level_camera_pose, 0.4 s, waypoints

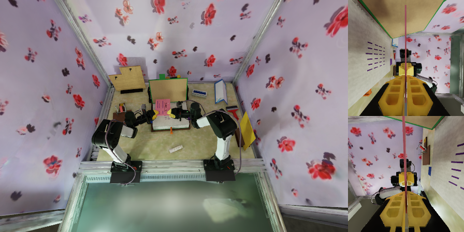R -33 790 484, -100 1 8, 1 100 -2, 1. L -115 791 484, 88 1 47, 0 -100 3, 1. Camera 963, 0 86 50, 100 0 0
R492698371400501508501600498001 L471698371588501547500400503001

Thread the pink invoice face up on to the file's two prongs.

R492698371400501508501600498031 L471698371588501547500400503000
